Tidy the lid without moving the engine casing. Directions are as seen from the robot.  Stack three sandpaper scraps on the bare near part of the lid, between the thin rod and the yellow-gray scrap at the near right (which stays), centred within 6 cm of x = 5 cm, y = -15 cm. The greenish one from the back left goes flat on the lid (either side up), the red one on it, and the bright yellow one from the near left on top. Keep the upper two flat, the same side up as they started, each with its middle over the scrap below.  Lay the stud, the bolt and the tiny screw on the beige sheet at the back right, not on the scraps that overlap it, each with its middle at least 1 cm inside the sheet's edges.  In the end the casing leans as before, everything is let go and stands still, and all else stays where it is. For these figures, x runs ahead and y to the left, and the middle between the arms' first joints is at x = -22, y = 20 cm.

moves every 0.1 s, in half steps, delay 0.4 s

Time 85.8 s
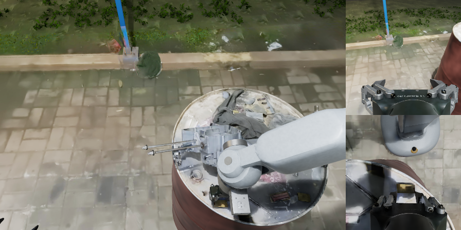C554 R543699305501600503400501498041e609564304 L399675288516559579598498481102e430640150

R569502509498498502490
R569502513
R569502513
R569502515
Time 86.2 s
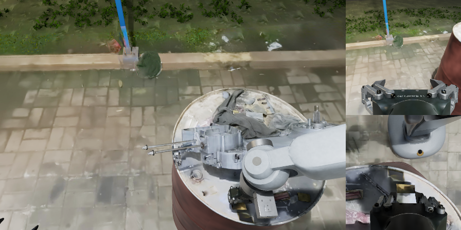C554 R558697305501600502400501497041e625565294 L399675288516559579598498481102e430640150

R567502517500500500490
R568502521e577562436
R568502519502500502490e577572432
R558502518
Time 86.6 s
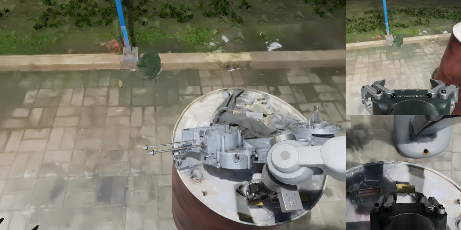C554 R574697309501600502400501495041e643574282 L399675288516559579598498481102e430640150

R537500509
R529510510
R531518510
R529518506
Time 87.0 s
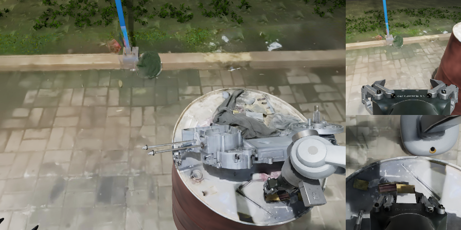C554 R586698312500600503400501494041e654583272 L399675288516559579598498481102e430640150

R522514504
R518512503
R512508501
R506510500
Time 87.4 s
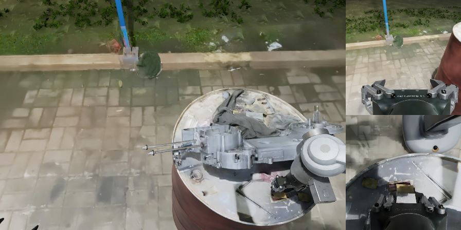C554 R591700314500600504400500495041e659589266 L399675288516559579598498481102e430640150

R504512500
R502514498e494490506
R502516498e492486507
R506514498
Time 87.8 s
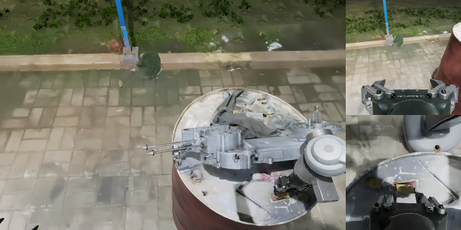C554 R594702315500600504400500495041e660591265 L399675288516559579598498481102e430640150

R502508498500500500514
R502504500500500500513
R500502498500500500511
hold
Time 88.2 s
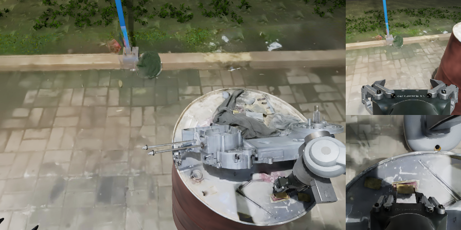C554 R594705315500600504400500495041e660591266 L399675288516559579598498481102e430640150

hold
hold
hold
hold
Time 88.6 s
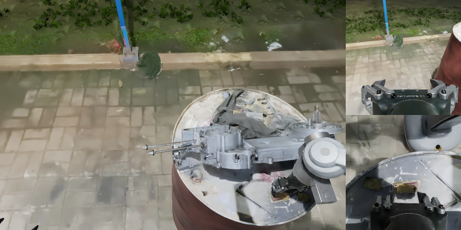C554 R594705315500600504400500495053e660590266 L399675288516559579598498481102e430640150

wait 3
R502478500
R502458498498502500500
R515428491498510500500
R527408484496518500500
R527416488498516498500e473430430
R526432494500514496500
R516464497500508498500
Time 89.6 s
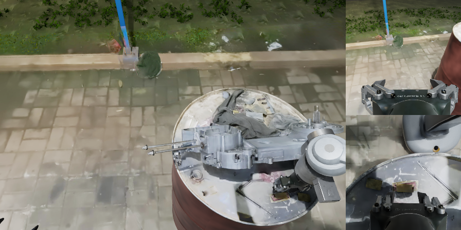C554 R594697313499600501400499499053e658585261 L399675288516559579598498481102e430640150

R508488503
hold
hold
hold
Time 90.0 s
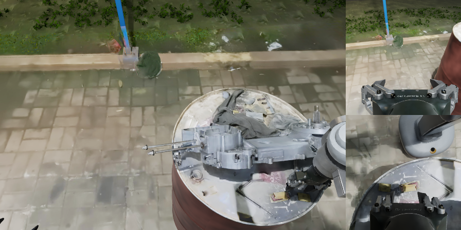C554 R598684311500600501400500509053e655575251 L399675288516559579598498481102e430640150

hold
hold
hold
hold
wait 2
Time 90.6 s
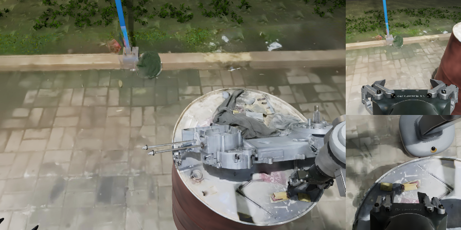C554 R598684310500600500400500509053e655575250 L399675288516559579598498481102e430640150

hold
hold
hold
hold
